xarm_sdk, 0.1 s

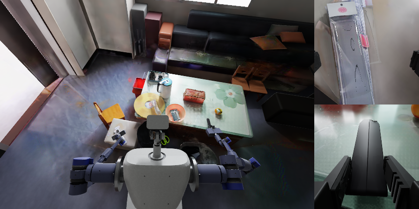R 584 -623 50, 89 6 -45, 6 -100 0, 29. L 533 417 -81, 50 14 -86, 49 -86 15, 82. Camera -116 18 1504, 56 -2 -83, 0 -100 3
right.set_servo_cartesian([584.0, -623.4, 49.9, 180.0, -63.3, 3.7])
right.set_gripper_position(301)
left.set_servo_cartesian([533.3, 417.4, -80.7, 170.3, -29.7, 34.6])
left.set_gripper_position(849)

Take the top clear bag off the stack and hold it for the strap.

right.set_gripper_position(196)
left.set_servo_cartesian([538.9, 428.5, -82.4, 171.1, -29.5, 35.7])
